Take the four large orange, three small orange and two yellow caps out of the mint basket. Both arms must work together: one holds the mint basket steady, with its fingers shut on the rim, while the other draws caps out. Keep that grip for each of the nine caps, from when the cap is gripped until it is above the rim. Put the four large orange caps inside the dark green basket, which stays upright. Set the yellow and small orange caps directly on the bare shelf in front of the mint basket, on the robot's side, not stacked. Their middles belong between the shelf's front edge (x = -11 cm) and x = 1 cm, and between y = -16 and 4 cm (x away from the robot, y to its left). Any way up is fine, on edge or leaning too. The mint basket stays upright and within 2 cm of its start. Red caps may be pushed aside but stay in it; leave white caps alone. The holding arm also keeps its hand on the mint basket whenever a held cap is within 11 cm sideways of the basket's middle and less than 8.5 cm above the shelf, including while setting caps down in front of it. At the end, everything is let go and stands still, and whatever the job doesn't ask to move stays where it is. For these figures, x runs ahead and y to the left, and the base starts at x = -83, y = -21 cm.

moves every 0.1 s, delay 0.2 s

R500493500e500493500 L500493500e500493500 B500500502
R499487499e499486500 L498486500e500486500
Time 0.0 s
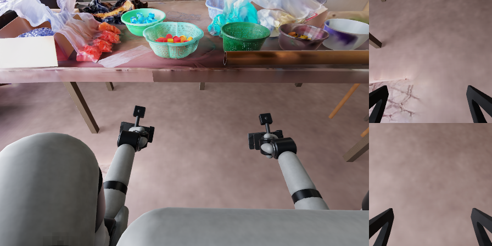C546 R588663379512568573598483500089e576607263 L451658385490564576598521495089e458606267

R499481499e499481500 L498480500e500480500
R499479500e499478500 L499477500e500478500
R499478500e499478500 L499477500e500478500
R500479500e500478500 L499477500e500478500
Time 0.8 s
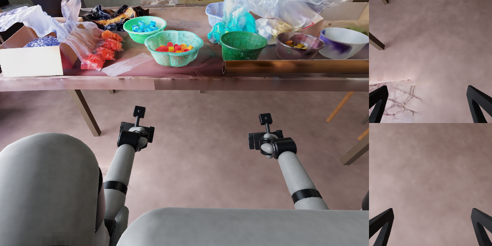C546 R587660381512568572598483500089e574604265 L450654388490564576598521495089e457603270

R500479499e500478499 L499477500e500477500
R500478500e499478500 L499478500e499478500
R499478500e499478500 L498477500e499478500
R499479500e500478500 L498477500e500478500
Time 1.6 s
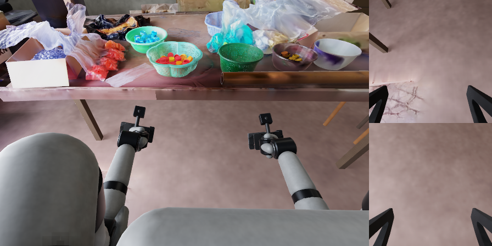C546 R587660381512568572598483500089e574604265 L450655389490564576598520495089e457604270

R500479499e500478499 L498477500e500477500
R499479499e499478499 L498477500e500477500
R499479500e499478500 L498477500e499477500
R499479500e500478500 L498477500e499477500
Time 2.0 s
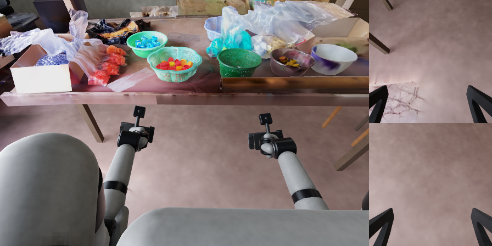C546 R586660381512568573598483500089e575604265 L449655387490564576598520496089e457603269

R500478500e500478500 L498477500e500478500
R499478499e499478499 L499477501e500478500
R499480500e499480499 L499479501e500479500
R499487500e499487500 L498486500e500486500
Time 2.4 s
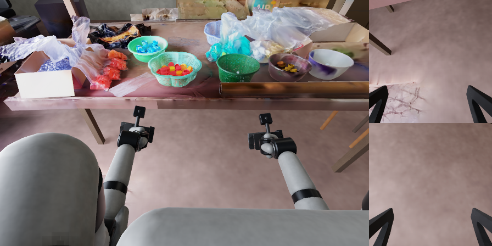C546 R587657382512568573598483500089e575602266 L450652389490564576598520496089e457601270

R500494500e500493500 L499492500e500493500
Re500497499 L499497500e500497500
Re500499499 L499498500e499498500
Re499499499 L499498500e499498500
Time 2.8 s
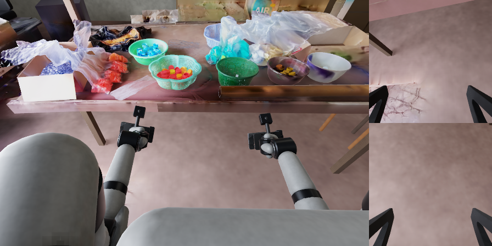C546 R586664382512568573598483501089e575608266 L449658388490564576598520496089e456607269

L498498500
L499498501
L499498501
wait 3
R499498500
R499498500
hold
R493489496497493498500 L510487492495505497500
R485479492495486496500 L520476484490511494500
R484472491495482494494 L524466483489515493500
R488473490495483493494 L523468482489514494500
R487474489494483493493 L523468482488514494500
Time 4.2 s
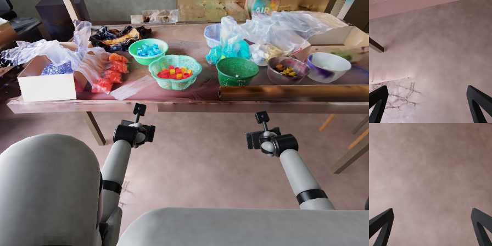C546 R580659380503571571597481514088e579607264 L453653384500571570598514486089e452606268

R486472490494482493500 L525467482488514494500
R487471491494482493495 L523465484489514494500
R488472491495483493500 L523466483489514493500
R487472491495483493495 L524467482489514493500
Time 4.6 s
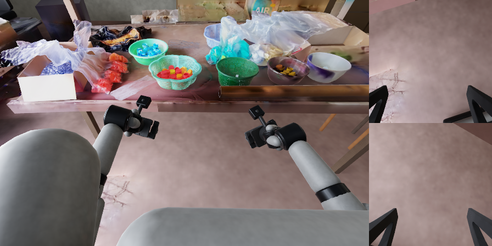C546 R573649376492577564589476540080e591600264 L463641376519582555594501466089e443600270

R486472490494483493500 L524466482489514494500
R487471491494483494495 L524465482489514494500
R488470492495483494500 L522464483489514494500
R488471492495483493495 L522465483489514494500
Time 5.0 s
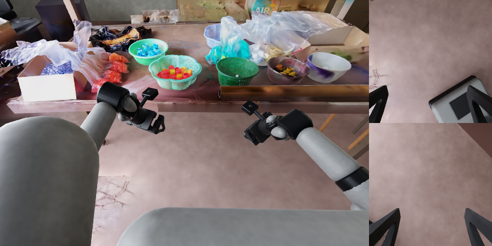C546 R566640372483583554574474562074e601589268 L472630368536587535585485450089e435591276

R487471491495483493500 L522466482489513494500
R488469493496483493494 L520467482489510494500e490462518
R489468494496483493500 L521467483490507494500e493464516
R487469494496482493495 L513477493497495499485
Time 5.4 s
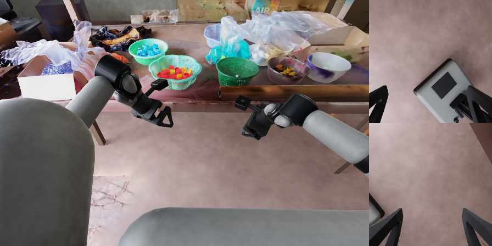C546 R558630367477589541554477581067e608576274 L483617359550586512571468438089e430579283

R485468494497482494500 L508487499502485501485
R486467495497482494495 L507497499503480501481
R486469494496482494500 L508499498503478501489
R486469494496483494495 L498495501504475503483e472383493
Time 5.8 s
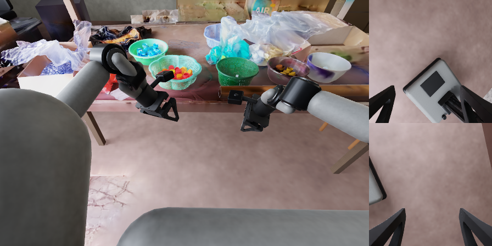C546 R552620363475593527530481593061e610562279 L490609356552584512573463442070e428570286

R487471495496484494500 L484487511507473506490e493378496
R486471494496483494495 L485483515509473506484e514391498
R484471494496482494500 L491483513510474506489e529405500
R485473495496484495494 L493483513509483505494e526435500
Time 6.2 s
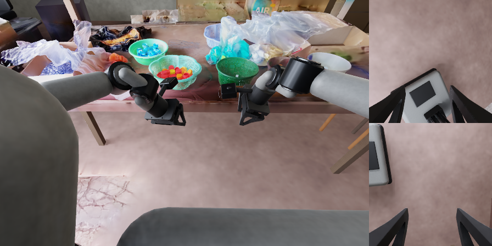C546 R546610359477597513505488599054e609550283 L495612353548584525585463462047e423543285

R488477496497487496500 L495482514507492504500e518462500
R491482497498489496500 L499485512504498501500
R495490499499494497500 L503493504
R496492499499495498500 L502499501
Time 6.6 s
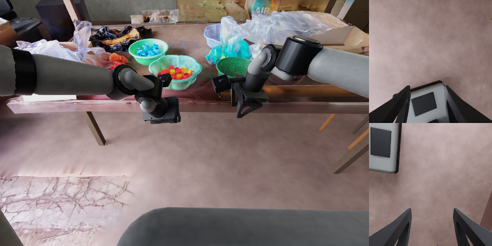C546 R540600356482598502483494598048e606544287 L492608356537584539593470476038e430521285

R497492498499495498500 Le507490501
R496491498499495498500e495483503 L502499500e509488501
R496492500499495498500e495481503 L503495502
R496491500499496499500 L503494504
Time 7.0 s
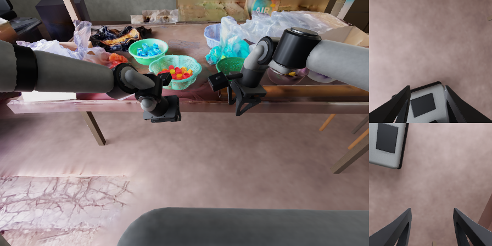C546 R538597354484599499475497597048e605541288 L492609355537585538592470477038e431520285

R495491500500496499500
R495492497499496499500
R496494498499496499500 Le507489501
R499497500e497488500 Le507490501
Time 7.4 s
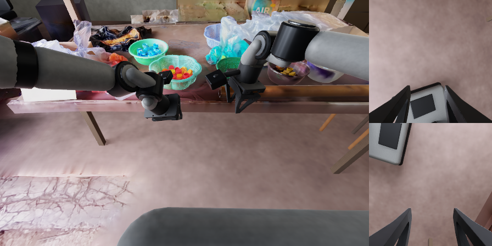C546 R536595354487599497470499595048e603536289 L493608356538584539592469476038e432519285

Re498489500 L501496502
R500498502 L501497501
R499497502
R499498501
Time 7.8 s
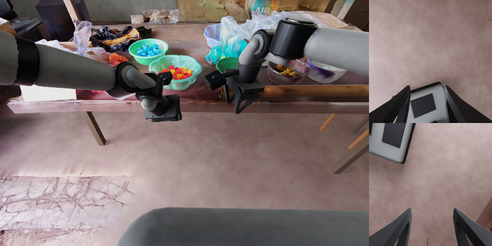C546 R536594353488599495467501594048e602534289 L493608356538584539592469476038e433517285

hold
hold
B505502500
B510504500
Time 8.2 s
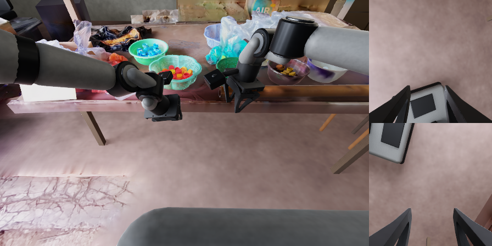C546 R536594353488599495467500594048e602534290 L493608356538584539592469476038e433516285

B514505500
B517507500
B518507500
B518508500
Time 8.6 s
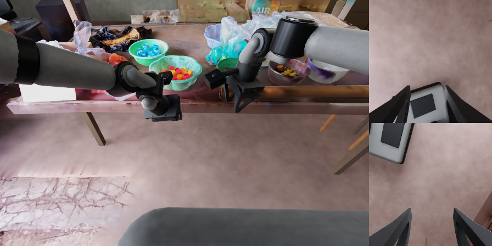C546 R536589353488599495466500594048e603529290 L493603356538584539592469477038e434512284

B518508500
B518508500
B518508500
B518507500
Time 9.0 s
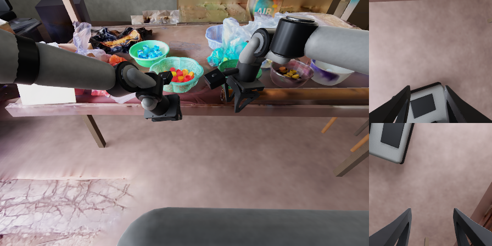C545 R535588355488599496467500594048e601527291 L492602358538584539592469476038e432510287

B518507500
B518507500
B518508500
B518508500
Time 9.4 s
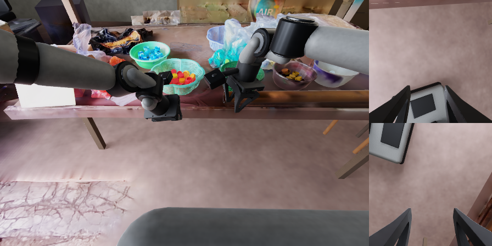C546 R536589354488599496468500595048e602528289 L493603357538584539592469475038e433511287

B519508500
B519508500
B519507500
B518507500
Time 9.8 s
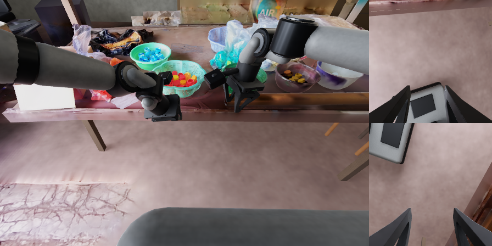C546 R535590353488599496467500594048e601529289 L492604356538584539592469476038e432512285

B518507500
B518508500
B518508500
B518508500
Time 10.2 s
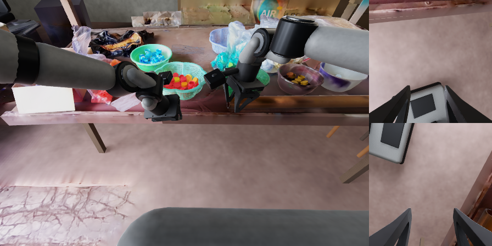C546 R537588355488599496467500594048e604528291 L494602358538584539592469476038e435510287

B518508500
B518508500
B518508500
B518508500
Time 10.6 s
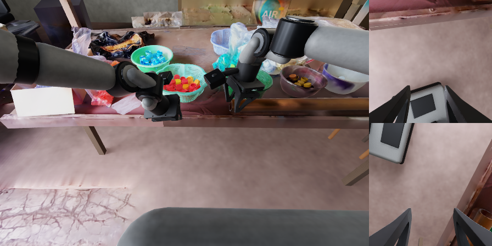C546 R536590355488599496467500594048e603529291 L494604358538584539592469476038e434512287

B518507500
B518507500
B519507500
B519508500
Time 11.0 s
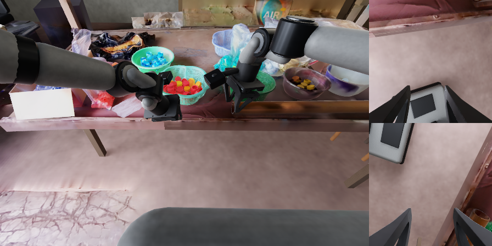C546 R535590355488599496467500594048e601530291 L492604358538584539592469476038e432513287

B519508500
B518508500
B518508500
B518508500
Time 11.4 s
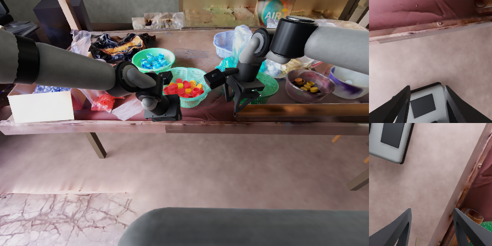C546 R533591352488599496467500594048e599531288 L490605355538584539592469476038e430514284

B518507500
B518507500
B518507500
B518508500
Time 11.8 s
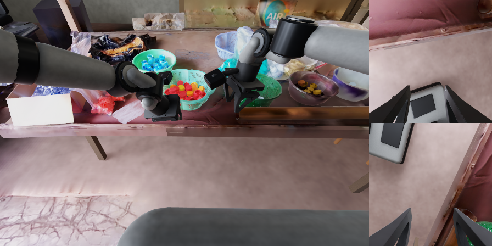C546 R536592353488599496467500595048e602531289 L493606356538584539592469476038e433514286

B518508500
B518508500
B518508500
B518508500
